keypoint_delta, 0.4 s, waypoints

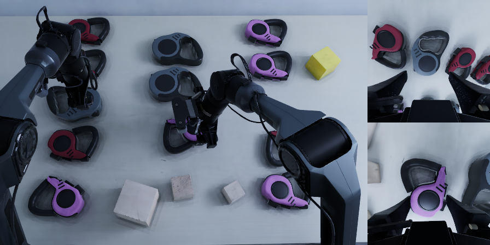R 47 823 344, -25 97 -6, -18 1 98, 84. L -249 753 422, -8 100 5, -23 -6 97, 99. Camera 851, 2 92 40, 100 -2 0

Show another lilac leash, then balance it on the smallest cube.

R552432515478500553532502474 L500500500499500504501500496
